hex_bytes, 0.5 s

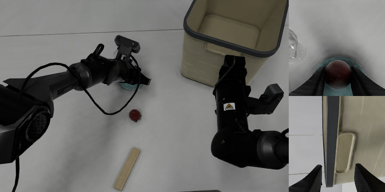R 198 483 375, 15 16 97, -1 99 -16, 39. L -39 655 484, 27 80 54, 89 0 -45, 33. Camera 689, 0 86 52, 100 0 0

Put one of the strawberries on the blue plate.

8008008008008008009E97D97FB83E8017FD811849
